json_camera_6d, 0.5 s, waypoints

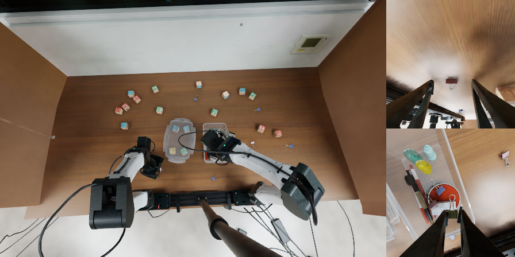R 140 113 844, 11 12 99, 93 33 -14, 18. L -170 206 888, 26 43 86, 32 -88 34, 63. Camera 918, 0 -36 -93
{"right": {"position": [0.140, 0.113, 0.844], "rotation": [0.345, -0.935, 0.078, 0.932, 0.332, -0.143], "gripper": 0.018}, "left": {"position": [-0.170, 0.206, 0.888], "rotation": [-0.910, -0.186, 0.370, 0.320, -0.883, 0.344], "gripper": 0.063}}

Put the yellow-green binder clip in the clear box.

{"right": {"position": [0.140, 0.121, 0.863], "rotation": [0.357, -0.931, 0.072, 0.928, 0.345, -0.137], "gripper": 0.004}, "left": {"position": [-0.171, 0.206, 0.888], "rotation": [-0.911, -0.185, 0.368, 0.319, -0.883, 0.345], "gripper": 0.063}}
